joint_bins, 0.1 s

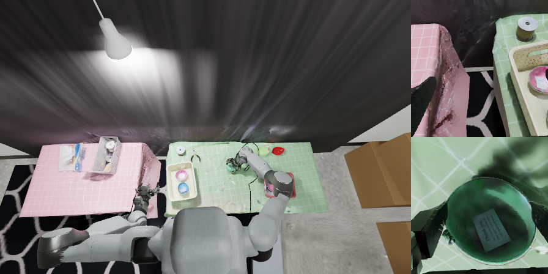R joints -11 55 -60 53 153 -31 41, 473 -214 28, -7 26 -96, -58 -80 -17, 78. L joints 72 1 29 -126 -70 -26 -39, 327 349 268, 77 0 -64, 0 -100 1, 100. Camera 64 -20 1560, 41 0 -91, -3 -100 -1

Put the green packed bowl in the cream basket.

129 126 129 132 129 129 130 152 128 128 128 128 128 128 128 255
